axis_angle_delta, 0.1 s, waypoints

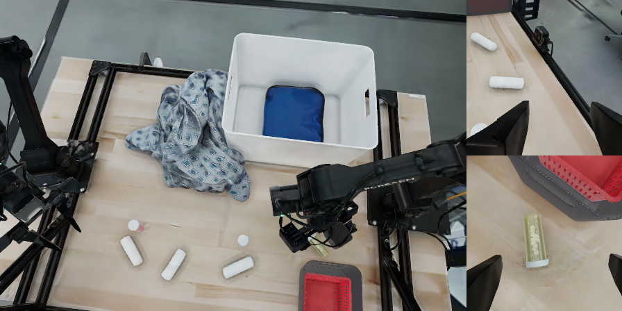R -119 -229 101, -36 -20 -91, -60 80 6, 77. L -193 306 221, -50 -70 -51, -85 50 15, 44. Camera -230 -25 873, 36 3 -93, 11 -99 2

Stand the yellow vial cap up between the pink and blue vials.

right position: 0.8 -0.6 -2.8; rotation: -0.75 0.55 0.37 16.5; gripper: 7.8
left position: 0.0 0.0 0.1; rotation: -0.77 -0.61 0.19 0.5; gripper: 4.4
